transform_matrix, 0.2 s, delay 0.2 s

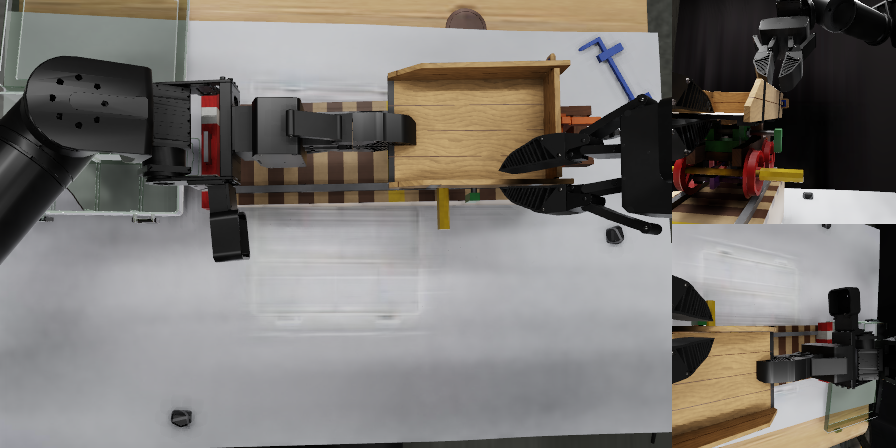R 367 -213 200, 1 61 -79, 100 0 1, 13. L 421 -120 143, 0 -99 12, 1 -12 -99, 4. Camera 295 -1 699, 7 -10 -99, -1 -100 9
right matrix: -0.003 1.000 0.010 0.367 0.792 -0.004 0.610 -0.213 0.610 0.010 -0.792 0.200; gripper: 0.013
left matrix: -1.000 0.013 0.003 0.421 -0.005 -0.124 -0.992 -0.120 -0.013 -0.992 0.124 0.143; gripper: 0.004

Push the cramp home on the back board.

right matrix: -0.019 1.000 0.016 0.369 0.800 0.006 0.600 -0.246 0.600 0.024 -0.800 0.233; gripper: 0.015
left matrix: -1.000 0.013 0.004 0.421 -0.005 -0.123 -0.992 -0.120 -0.013 -0.992 0.123 0.143; gripper: 0.000
